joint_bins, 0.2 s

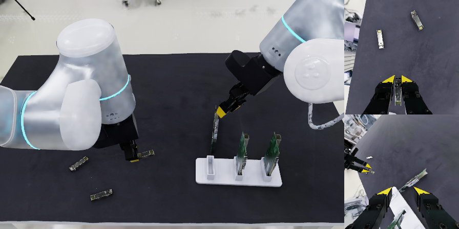R joints 30 -36 -11 110 -15 49 -9, 614 -135 147, 4 47 -88, 65 -68 -34, 47. L joints -47 -57 52 109 -4 54 -109, 538 114 71, 1 -8 -100, 98 18 -1, 13. Camera 110 12 696, 67 0 -74, -4 -100 -3

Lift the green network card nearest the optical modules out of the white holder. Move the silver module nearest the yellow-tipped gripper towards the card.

140 121 116 125 125 123 160 139 124 123 128 131 129 129 122 0
